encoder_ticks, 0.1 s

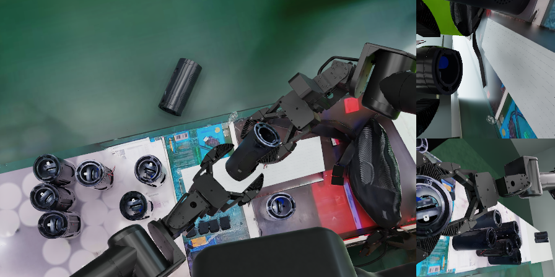R joints -61 -53 110 -80 -52 -25 57, 288 -100 181, -33 85 -42, 94 26 -22, 62. L joints -13 41 -73 -104 -155 -2 -6, 270 -84 131, 43 -81 -40, 88 48 -4, 87. Camera 156 39 1206, 17 -5 -98, -26 -97 0
1351,1450,3296,1135,1459,1764,2694,62,1899,2510,1217,860,285,2030,1981,87

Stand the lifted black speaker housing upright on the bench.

1340,1431,3294,1121,1454,1766,2709,30,1902,2546,1217,817,288,2008,1970,88
